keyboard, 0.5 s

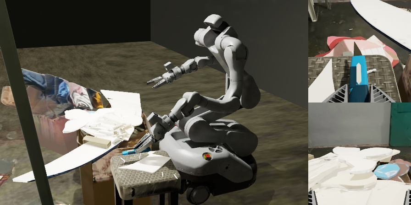R -25 629 2065, -88 37 -31, -33 2 95, 119. L -88 790 1445, -74 65 -18, -24 0 97, 27. Camera 854, 0 34 94, 100 0 0

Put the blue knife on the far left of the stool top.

L> d14 r1 s64 e6 x27
